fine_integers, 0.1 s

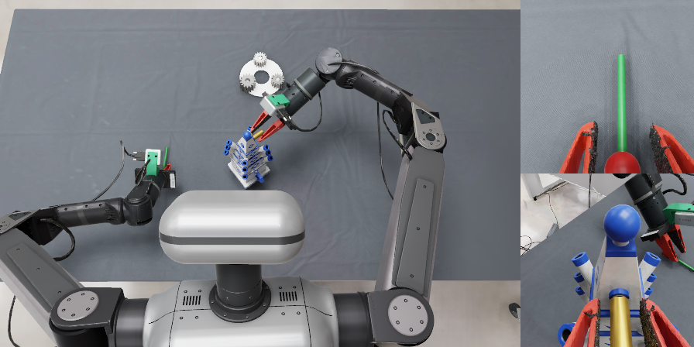R 429 -40 232, -53 73 -43, 81 58 0, 25. L 416 240 28, 70 -6 -71, -9 -100 0, 31. Camera 30 -19 1142, 31 -2 -95, -3 -100 1
42950,-3979,23173,-9476,-18413,-5910,2458,41557,23968,2806,28739,-1340,11746,3121

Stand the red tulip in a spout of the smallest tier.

43144,-4135,23371,-9462,-18432,-5902,2616,42456,23662,1908,28766,-1363,11664,2994
